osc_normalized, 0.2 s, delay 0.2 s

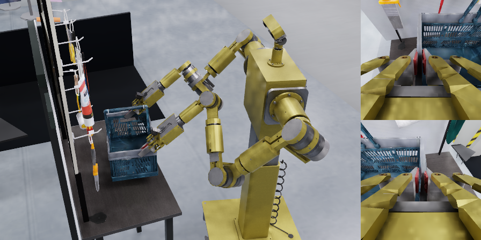R 638 -81 202, 76 8 -64, 9 -100 -1, 8. L 580 202 204, 76 7 -64, 8 -100 0, 8. Base. Camera 561 1557 1283, -8 -82 -56, -99 10 0

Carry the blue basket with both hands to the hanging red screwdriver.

[0.035, 0.061, 0.007, -0.001, -0.006, 0.060, 1.00, -0.026, 0.045, -0.005, -0.011, -0.009, 0.053, 1.00, 0.000, 0.000, 0.000]
